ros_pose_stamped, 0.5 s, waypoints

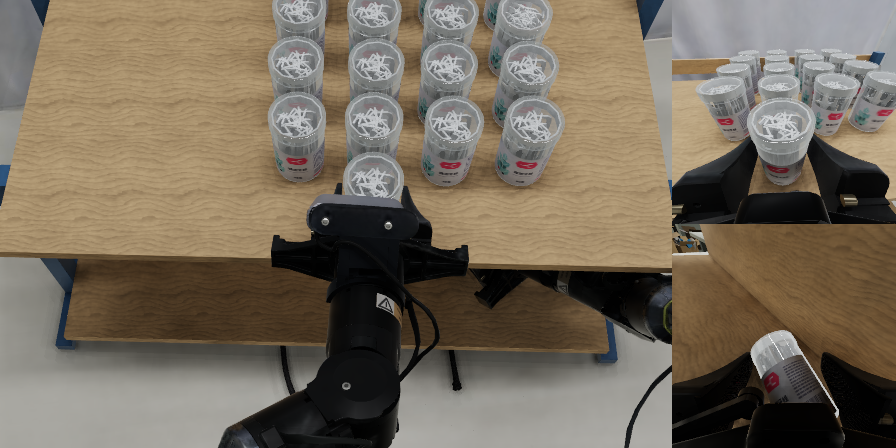R 458 -179 77, 66 59 -46, 71 -69 13, 78. L 365 -30 326, 93 -10 -34, -11 -99 0, 50. Camera 5 20 989, 45 -2 -89, -5 -100 0
right_pose: {position: {x: 0.4583, y: -0.1794, z: 0.0770}, orientation: {x: -0.772, y: -0.364, z: -0.499, w: 0.149}}
right_gripper: {position: 0.0775}
left_pose: {position: {x: 0.3653, y: -0.0296, z: 0.3257}, orientation: {x: 0.818, y: -0.042, z: 0.572, w: 0.032}}
left_gripper: {position: 0.0496}

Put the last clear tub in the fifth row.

right_pose: {position: {x: 0.4569, y: -0.1806, z: 0.0787}, orientation: {x: -0.772, y: -0.364, z: -0.499, w: 0.149}}
right_gripper: {position: 0.0368}
left_pose: {position: {x: 0.3380, y: -0.0257, z: 0.3384}, orientation: {x: 0.818, y: -0.042, z: 0.572, w: 0.033}}
left_gripper: {position: 0.0600}
